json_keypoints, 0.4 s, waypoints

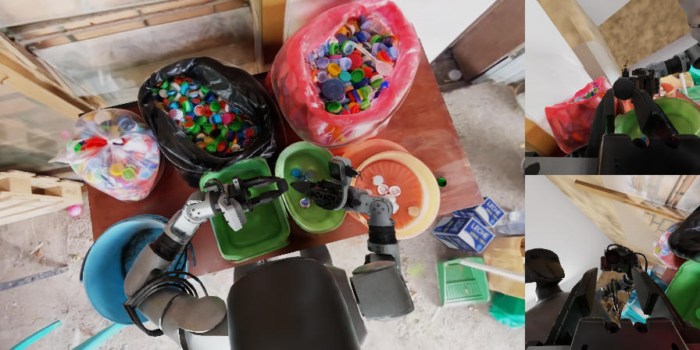R 191 -82 224, 34 81 48, 46 31 -83, 45. L 207 -33 247, -3 -99 16, -85 -6 -52, 23. Camera 160 7 724, 16 -4 -99, -25 -97 0
{"right": {"points": [150.7, -179.1, 166.0, 176.4, -92.2, 250.9, 206.1, -72.3, 197.0]}, "left": {"points": [210.5, 85.1, 227.5, 188.5, -34.5, 235.4, 225.4, -32.0, 257.9]}}

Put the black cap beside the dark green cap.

{"right": {"points": [162.4, -141.1, 189.7, 187.9, -54.2, 274.9, 217.8, -34.3, 221.0]}, "left": {"points": [210.5, 85.1, 227.5, 192.7, -34.3, 237.9, 221.1, -32.4, 255.2]}}
